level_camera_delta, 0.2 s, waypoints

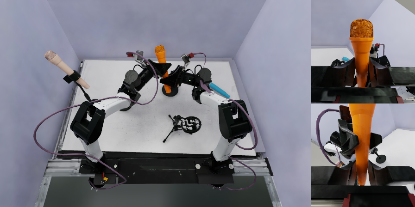R 40 670 527, -97 -15 20, 6 64 77, 32. L 55 617 580, 67 -31 67, 33 -68 -65, 34. Camera 966, 0 87 50, 100 0 0

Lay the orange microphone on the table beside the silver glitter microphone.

R501499496500499500468 L500497498501501499466
